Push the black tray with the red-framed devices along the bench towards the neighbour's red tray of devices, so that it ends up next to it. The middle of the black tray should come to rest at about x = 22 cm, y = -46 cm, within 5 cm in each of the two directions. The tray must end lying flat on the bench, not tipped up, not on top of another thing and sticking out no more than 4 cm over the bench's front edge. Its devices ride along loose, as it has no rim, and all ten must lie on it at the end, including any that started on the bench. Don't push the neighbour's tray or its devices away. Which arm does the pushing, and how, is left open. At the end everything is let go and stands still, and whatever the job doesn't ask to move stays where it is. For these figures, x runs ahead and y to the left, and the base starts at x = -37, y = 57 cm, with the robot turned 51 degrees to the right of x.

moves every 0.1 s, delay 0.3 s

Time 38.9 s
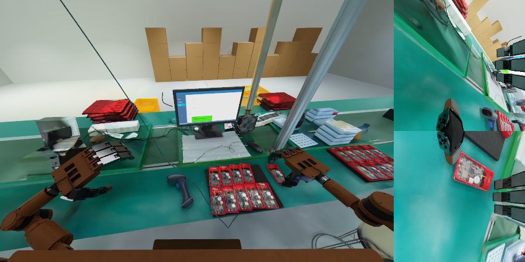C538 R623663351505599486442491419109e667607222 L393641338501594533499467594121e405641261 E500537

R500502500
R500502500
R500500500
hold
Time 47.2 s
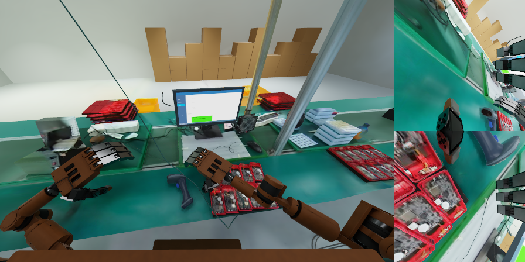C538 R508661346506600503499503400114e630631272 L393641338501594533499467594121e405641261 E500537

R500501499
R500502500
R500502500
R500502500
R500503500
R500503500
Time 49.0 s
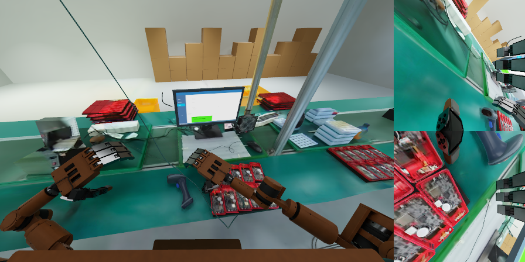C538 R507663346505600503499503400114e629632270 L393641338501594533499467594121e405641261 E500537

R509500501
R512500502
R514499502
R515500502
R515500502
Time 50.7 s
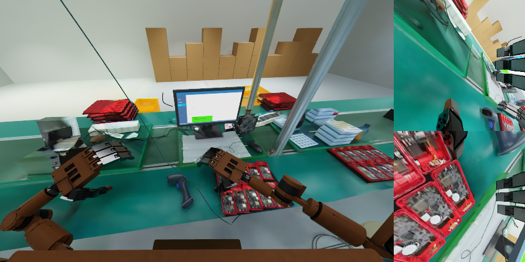C538 R528662347503600502500502400114e645626265 L393641338501594533499467594121e405641261 E500537

R508501502
R504501501
R502501501
R502501502
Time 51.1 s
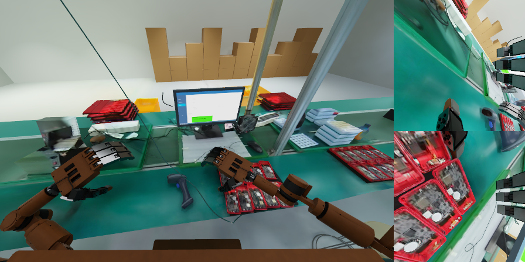C538 R533662348503600502500502400114e648624264 L393641338501594533499467594121e405641261 E500537

R502501502
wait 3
R489495499501499500500
R477490497
R478485487
R484480478
R491485465500499500500
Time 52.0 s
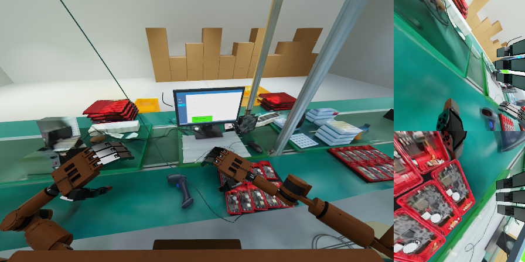C538 R530662348505600503499503400114e648624264 L393641338501594533499467594121e405641261 E500537

R497493458
R503506464500499499500
R505516472
R510514486
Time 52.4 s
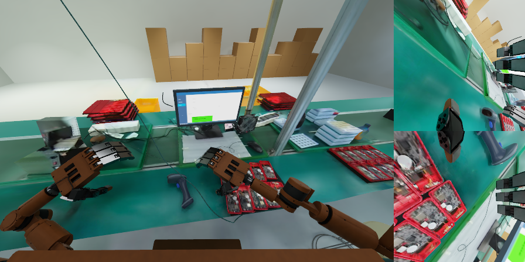C538 R525655335505600504500504400114e648625262 L393641338501594533499467594121e405641261 E500537

R516510498
R518504503
R518501502
R518500502
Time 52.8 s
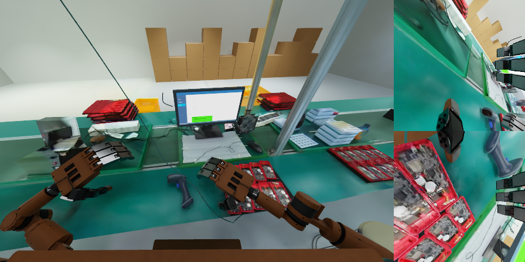C538 R528660328505600504502504400114e650626252 L393641338501594533499467594121e405641261 E500537

R518501502
R518501503
R519501503
R515500502
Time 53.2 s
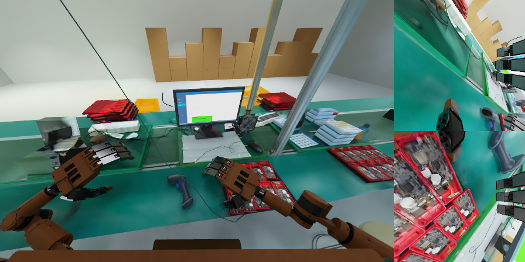C538 R535660329504600504502504400114e655624249 L393641338501594533499467594121e405641261 E500537

R510501501
R497493500
R486484499
R482488519
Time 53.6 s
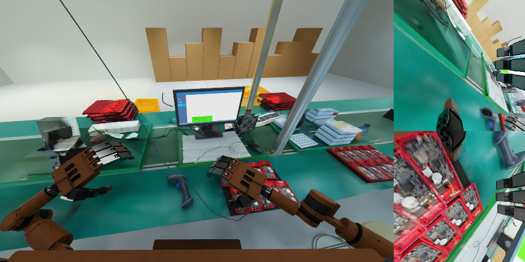C538 R541660329504600504502504400114e657621249 L393641338501594533499467594121e405641261 E500537

R481494538
R480497545
R480497545
R478496544
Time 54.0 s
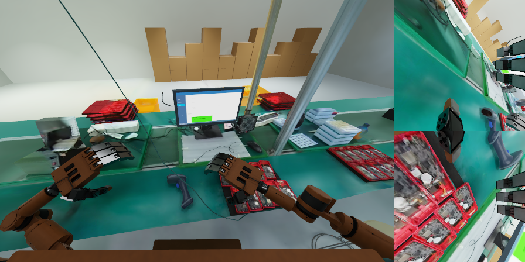C538 R535656337506600504501504400114e655620258 L393641338501594533499467594121e405641261 E500537

R479496545
R487505536
R495514527
R506513514
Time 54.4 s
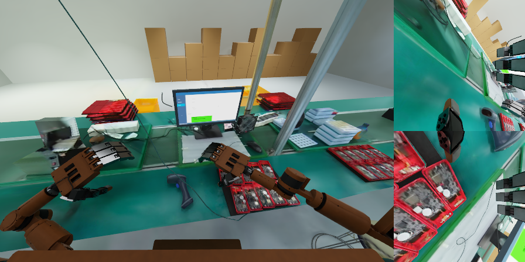C538 R527656356506600504501504400114e647620274 L393641338501594533499467594121e405641261 E500537

R514508505
R517504502e506503489
R517501502e507502489
R520501504
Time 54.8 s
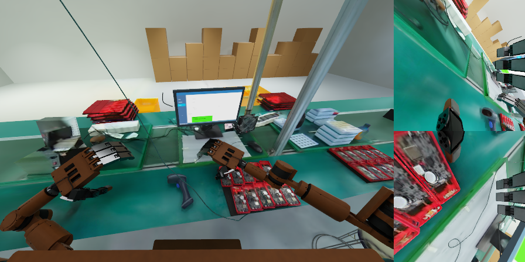C538 R528660363506600504501504400114e643620278 L393641338501594533499467594121e405641261 E500537

R519501503
R514501502
R510501501
R497492499
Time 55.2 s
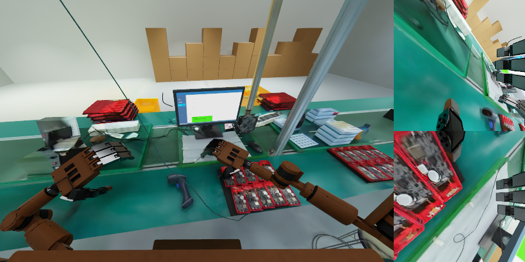C538 R534660363505600504502504400114e645620275 L393641338501594533499467594121e405641261 E500537

R486484498
R471489474
R459496449
R475508453
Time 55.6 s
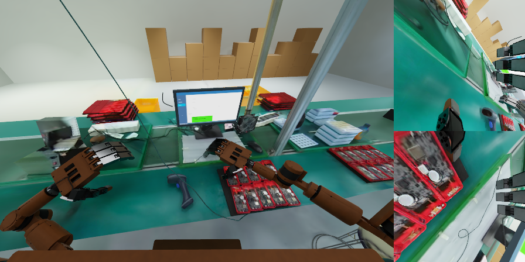C538 R535659364506600504501504400114e647620274 L393641338501594533499467594121e405641261 E500537

R497516469
R506518487
R506517496
R503509500
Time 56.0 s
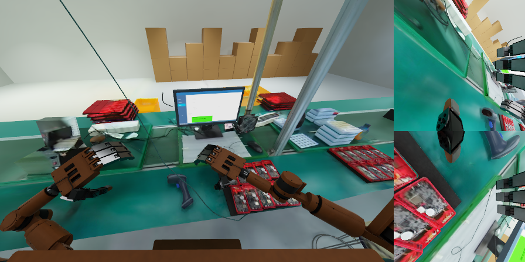C538 R525659347505600504501504400114e645623270 L393641338501594533499467594121e405641261 E500537

R500502500
hold
hold
hold
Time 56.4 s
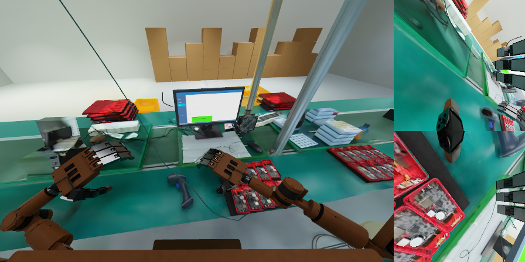C538 R526663346505600504502504400114e645626265 L393641338501594533499467594121e405641261 E500537

R505500501
R510500501
R513501502
R514501502
R515500502
R515500502
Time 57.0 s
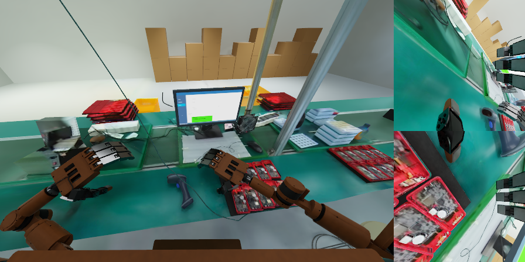C538 R529663346505600504502504400114e646626264 L393641338501594533499467594121e405641261 E500537

R516500503
R517501503
R518501503
R518501503
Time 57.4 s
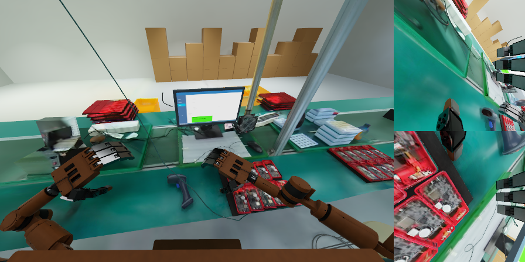C538 R534663346504600504503503400114e649624261 L393641338501594533499467594121e405641261 E500537

R518501504
R518501504
R519501503e504500489
R519501503e504500489
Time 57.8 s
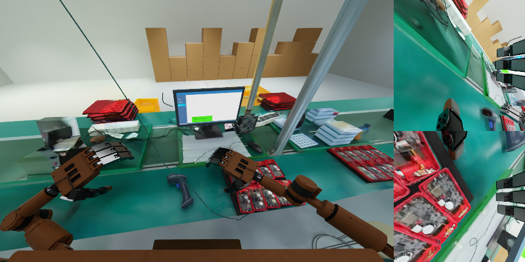C538 R542663348504600503503503400114e652623258 L393641338501594533499467594121e405641261 E500537

R519502504
R518501504
R519501504
R519501504
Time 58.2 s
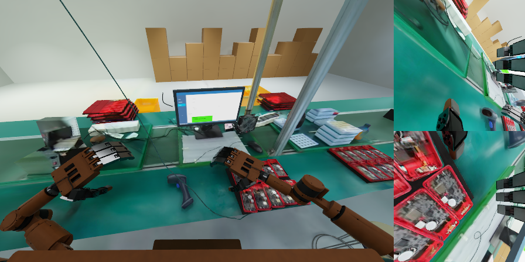C538 R548662349504600503503503400114e654622255 L393641338501594533499467594121e405641261 E500537

R518501504501501500500
R518501504
R518502503
R519501504
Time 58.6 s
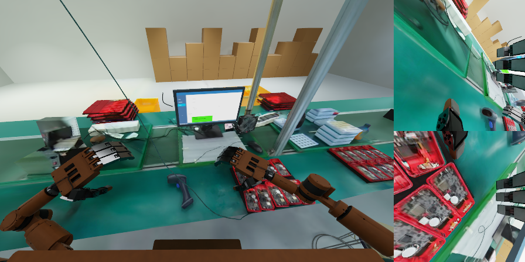C538 R555662350503600503502503400114e656621253 L393641338501594533499467594121e405641261 E500537

R518501504
R518501503
R518501503
R519501504
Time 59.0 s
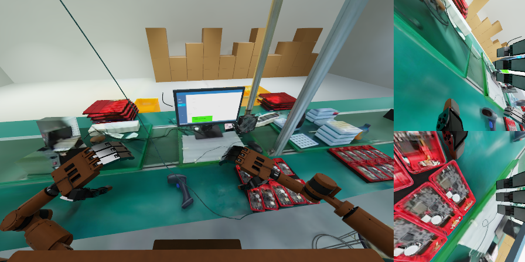C538 R561663351503600503502503400114e658620251 L393641338501594533499467594121e405641261 E500537

R519501504
R518501504
R518501504
R518501503500501499500
